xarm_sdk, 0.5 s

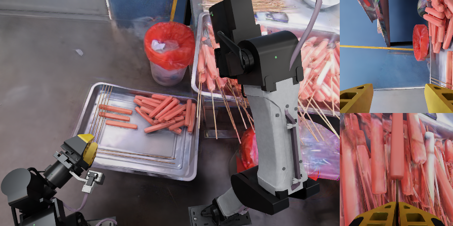R 331 -253 615, 61 -48 -63, -23 -87 44, 1. L 219 152 428, 73 -68 -5, -2 5 -100, 52. Camera -13 -8 995, 47 -11 -87, -12 -99 6
right.set_servo_cartesian([331.2, -253.1, 614.6, 144.9, -40.0, 9.4])
right.set_gripper_position(11)
left.set_servo_cartesian([219.0, 152.0, 428.3, -92.8, 1.5, -133.1])
left.set_gripper_position(469)

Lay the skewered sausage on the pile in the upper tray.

right.set_servo_cartesian([327.5, -252.1, 613.6, 145.5, -39.8, 9.0])
right.set_gripper_position(0)
left.set_servo_cartesian([219.0, 152.0, 428.2, -92.8, 1.5, -133.0])
left.set_gripper_position(468)
